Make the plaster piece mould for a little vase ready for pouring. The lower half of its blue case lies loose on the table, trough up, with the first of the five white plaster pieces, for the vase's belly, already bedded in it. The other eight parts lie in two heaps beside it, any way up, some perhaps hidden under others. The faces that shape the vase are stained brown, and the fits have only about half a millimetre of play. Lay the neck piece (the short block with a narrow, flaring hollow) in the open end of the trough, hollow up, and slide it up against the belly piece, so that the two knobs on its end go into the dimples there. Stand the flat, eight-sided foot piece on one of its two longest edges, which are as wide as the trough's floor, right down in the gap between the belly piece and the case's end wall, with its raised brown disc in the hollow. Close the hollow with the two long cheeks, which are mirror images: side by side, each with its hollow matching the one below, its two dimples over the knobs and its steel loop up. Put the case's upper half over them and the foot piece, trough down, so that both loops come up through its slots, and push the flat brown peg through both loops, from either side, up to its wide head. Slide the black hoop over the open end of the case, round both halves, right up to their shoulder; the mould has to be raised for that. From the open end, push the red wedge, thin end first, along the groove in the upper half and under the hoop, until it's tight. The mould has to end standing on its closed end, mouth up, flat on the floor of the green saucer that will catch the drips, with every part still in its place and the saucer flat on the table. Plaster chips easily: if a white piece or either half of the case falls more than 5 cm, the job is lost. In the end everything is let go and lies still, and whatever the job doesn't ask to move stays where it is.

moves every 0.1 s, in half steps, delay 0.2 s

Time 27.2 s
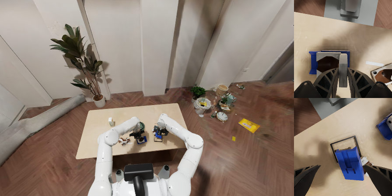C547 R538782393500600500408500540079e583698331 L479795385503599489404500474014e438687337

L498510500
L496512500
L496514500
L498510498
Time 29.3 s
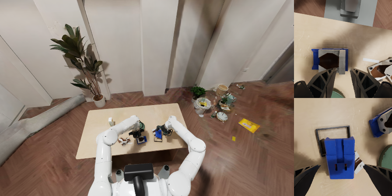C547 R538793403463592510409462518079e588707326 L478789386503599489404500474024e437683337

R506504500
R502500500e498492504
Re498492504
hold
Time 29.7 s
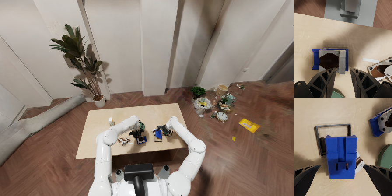C547 R539794403461592510410460518079e588708326 L478788386503599489404501474024e437683337

hold
hold
hold
R492518504
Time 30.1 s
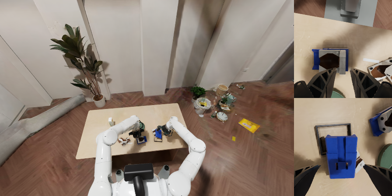C547 R539794403461592510410460517079e587707326 L478788386504599489404501474024e437683337

R484528507
R484534503498498498500
R492520502
R496516500
R496518502
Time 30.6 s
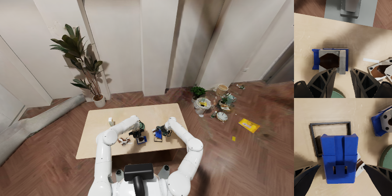C547 R536798405462592510410461517079e585709328 L478788386504599490404501474024e437683337

R496520502
R496518500
R498512500e492492508
R498512500e491490510
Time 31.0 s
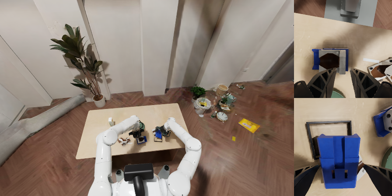C547 R534802405462592509410460517079e583710329 L478788386504599490404501474024e437683337

R498510504
R498510504
R500508502
R502504500
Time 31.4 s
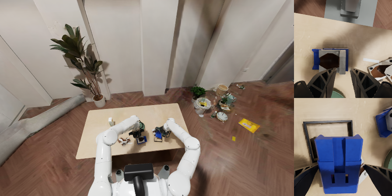C547 R534803405462592509410461517079e582710330 L478788386504599490404501474024e437683337

hold
hold
R502502500500500500460
R502502500500500500460
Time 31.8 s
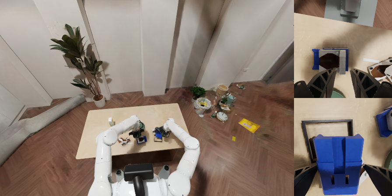C547 R534804405462592509410461517073e581710330 L478788386504599490404501474024e437683337

R502502500500500500460
R502500500500500500460
R500500500500500500460
R500500500500500500460
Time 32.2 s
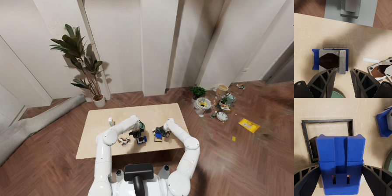C547 R534804405462592510410461517064e581710330 L478788386504599490404501474024e437683337

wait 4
R508484496502494498490
R514466493506488496490
R527472492510480495490
R535490488514472493490
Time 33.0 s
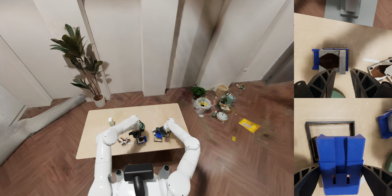C547 R535802404463592509408462512064e583709329 L478788386504599490404501474024e437683337

R541502482515470491490
R539504480515468491490
R539502482513468491490e519476487
R539504482513470491490e517472489
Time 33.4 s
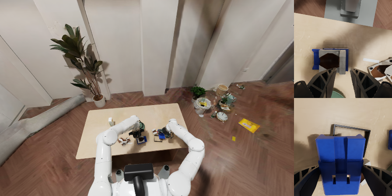C547 R543801401467594511406469487064e588706326 L478788386504599490404501474024e437683337

R541500486515468491490
R539500484513468491490
R541502484513470491490
R539502484513468491490
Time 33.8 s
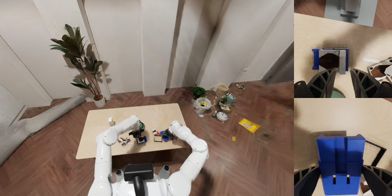C547 R553803396472595512411479460064e592702323 L478788386504599490404501474024e437683337

R539502484511468491490
R537500484511468491490
R535500486511470491490
R529500488508476492490
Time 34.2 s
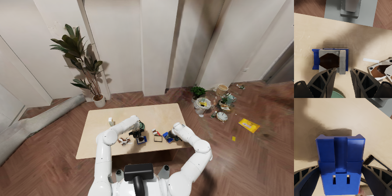C547 R560805393476596513420488441064e595700320 L478788386504599490404501474024e437683337

R523500491506482494490
R510498497504490498490
R508498498504490498490
R510498497504488496490
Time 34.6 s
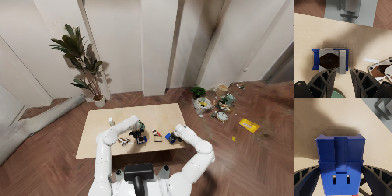C547 R565805391478597514429494430064e597699318 L478788386504599490404501474024e437683337

R512500495504490496490
R510498497504490498490
R510498495504488498490
R510498497504490498490
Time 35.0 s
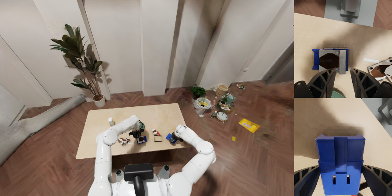C547 R568806390480597515434498425064e597698317 L478788386504599490404501474024e437683337

R504498498
hold
R496496502
R496496502
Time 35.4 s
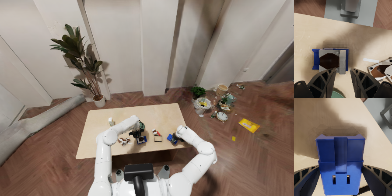C547 R569806389480597516438500422064e598698317 L478788386504599490404501474024e437683337

hold
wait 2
R500506502498498498490
R500512500
R500516500
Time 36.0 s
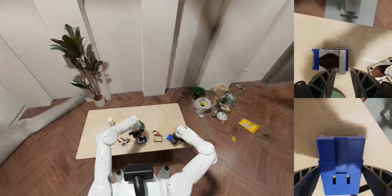C547 R569806390480597516438500421064e598698317 L478788386504599490404501474024e437683337

R502516498
R502516498
R502510498
R500506498
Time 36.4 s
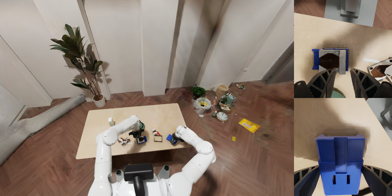C547 R569809389481597515439500421064e597699318 L478788386504599490404501474024e437683337

hold
hold
R502502500498500500514 L474496496502494502500
R502502500498500500512 L448492495504486502500
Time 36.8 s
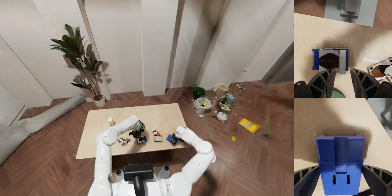C547 R569809389481597515439500421064e597699318 L478788386504599490404501474024e435682336

R504484498500500500510 L428490494504482504500
R506466494500502500500 L426488492504482504500
R508454494 L426488492504482504500
R498462502498512500500 L426488492506482504500
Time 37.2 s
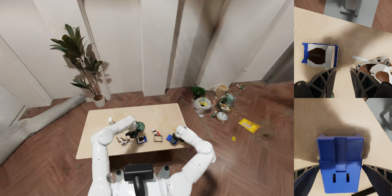C547 R569806389481597515438500421074e597698317 L466787385503600493407500463024e428679334

R488472507494520502500 L426490492506480502500e437488476
R479476509494522502500 L426488492504480502500e435492474
R488486507498514500500 L458492494502488500500
R484492507498514502500 L458492494504490500500
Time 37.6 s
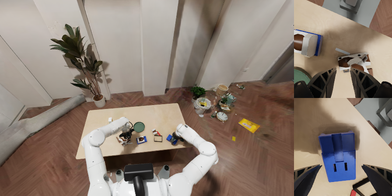C547 R568800389483598514429497430074e599696316 L451785384501600497413499450024e417675330

R481496509494520502500 L440492492504484502500
R475498511492522502500 L422490491504480504500
R486500507496512502500 L456492493502490502500
R481500509496518502500 L484498497
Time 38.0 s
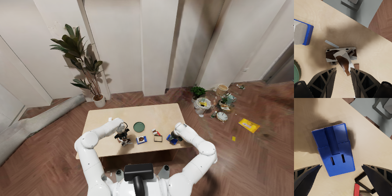C547 R565799391483598513420494440074e598696317 L440783383500600500419500441024e410673326

R475498513492532500500
R465496514492536502500
R465498514492534502500e476496527
R467500514492536502500e472488530
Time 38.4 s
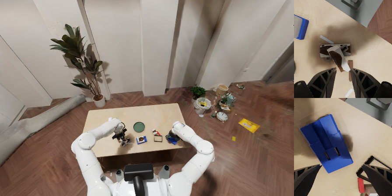C547 R559799393485598511408491461074e594697321 L438783382500600500420500440024e408672324

R469494520492534498500
R469492520494534500500
R467494518494534500500
R467496516494536500500
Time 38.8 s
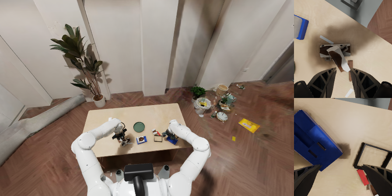C547 R553798396488599509401489487074e589697325 L438783382500600500420500441024e408672324

R465496518494536500500
R465496518494536500500
R465496518494536500500
R465496518494534500500
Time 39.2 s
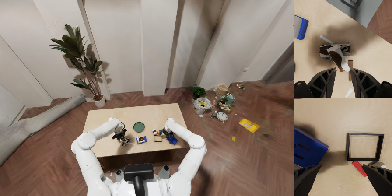C547 R548797398490599507401490512074e585697329 L438783382500600500420500441024e408673324

R465496520496534500500
R465496520496536498500
R465496518496536498500
R463496518496536500500
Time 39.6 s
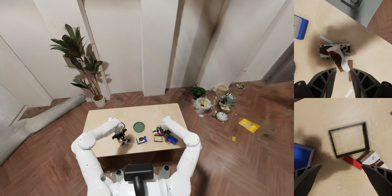C547 R541797401493600505408492538074e578698334 L438783382500600500420500441024e408673324

R463496518496536500500
R465496518496536498500
R463496518496536498500
R463498518496536498500
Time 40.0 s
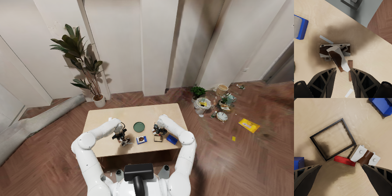C547 R535796404496600503422495562074e571699338 L438783382500600500420500441024e408673324

R463498518498536498500
R465498516498534498500
R471498514498528500500
R475498513498522500500
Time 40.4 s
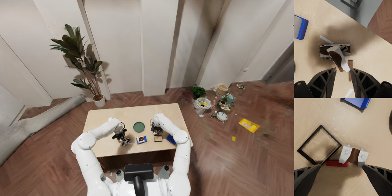C547 R528795408498600501442498582074e562702341 L438783382500600500420500441024e408673324

R486500507500512500500
R488500507500510500500
R487498509500514500500
R483498509500516498500
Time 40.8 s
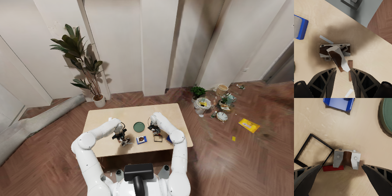C547 R526795409499600500450499587074e557703342 L438783382500600500420500441024e408673324

R483498509500516498500
R483498509500514500500
R490500505500508500500
R496500504
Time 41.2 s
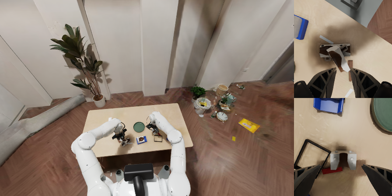C547 R523794410500600500460500592074e554704342 L438783382500600500420500441024e408673324

hold
hold
hold
hold
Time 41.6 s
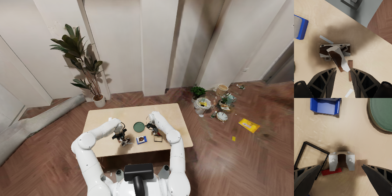C547 R523795410500600499461501592074e552705342 L438783382500600500420500441024e408673324

R498518500
R498532500502498502500
R498538498
R502522498
R500518498
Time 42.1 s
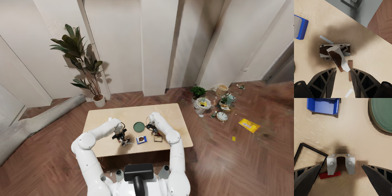C547 R522799410499600500461500592074e551707342 L438783382500600500420500441024e408673324

R502518502
R502518500
R502516500
R502512500
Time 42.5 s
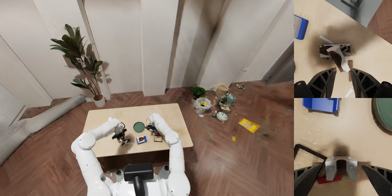C547 R522802410499600500461500592074e550709342 L438783382500600500420500441024e408673324

R502512502
R502514502
R502514500
R502508500
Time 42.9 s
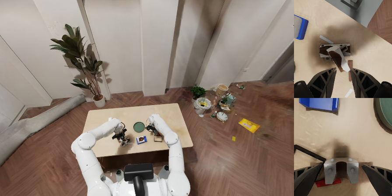C547 R522805410499600500461500592074e549711342 L438783382500600500420500441024e408673324

R502504502
hold
hold
hold
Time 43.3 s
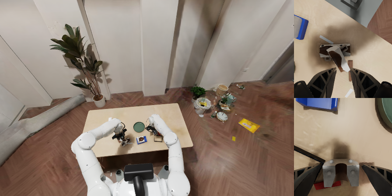C547 R522806410499600500461500592074e548711342 L438783382500600500420500441024e408673324

hold
R502500500500500498460
R502500500500500498460
R500500500500500500460
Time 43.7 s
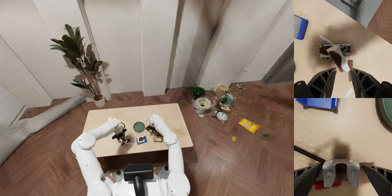C547 R522806410500600500461500592061e548712342 L438783382500600500420500441024e408673324

R500500500500500500460
R500500500500500500460
R500500500500500500460
hold
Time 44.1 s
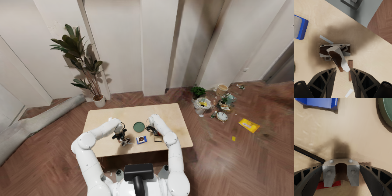C547 R522806410500600500461500592060e548711342 L438783382500600500420500441024e408673324

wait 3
R494482494
R489466489500502500490
R469464476500506500490
R450470463500508502490
R450480463500504502490
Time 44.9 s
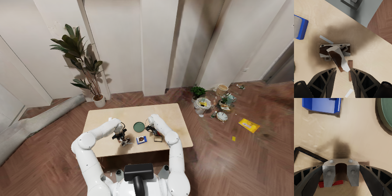C547 R520802408501600500464500593060e551708342 L438783382500600500420500441024e408673324

R452484465502506502490
R452486463502508502490
R452488463500506502490
R469492478
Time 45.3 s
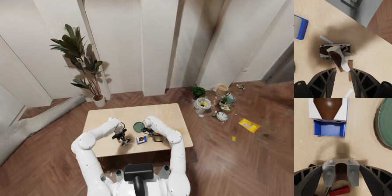C547 R509799399500600500469500595060e554705342 L438783382500600500420500441024e408673324

R475498483
R475502483500504500490
R473504482
R477504485
